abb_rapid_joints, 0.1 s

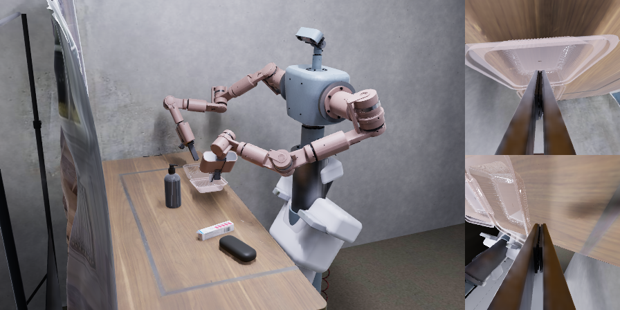R joints -47 48 74 -58 67 119 -3, 410 -456 72, -29 43 -86, -5 -90 -43, 0. L joints 24 107 138 46 -60 -74 47, 420 -166 71, 5 -59 -80, 99 -5 10, 0. Camera 995 1671 889, -33 -88 -34, -94 35 0
T_ROB_R: MoveAbsJ [-46.5,48.2,74.0,-57.8,66.5,119.3,-3.1], vmax, fine, tool0;
T_ROB_R: g_MoveTo 0.1;
T_ROB_L: MoveAbsJ [23.9,107.2,138.5,46.1,-60.3,-73.9,47.2], vmax, fine, tool0;
T_ROB_L: g_MoveTo 0.0;

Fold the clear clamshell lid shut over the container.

T_ROB_R: MoveAbsJ [-47.2,48.4,74.6,-54.5,67.2,118.4,-6.3], vmax, fine, tool0;
T_ROB_R: g_MoveTo 0.0;
T_ROB_L: MoveAbsJ [23.4,107.9,140.7,43.3,-62.4,-71.6,48.5], vmax, fine, tool0;
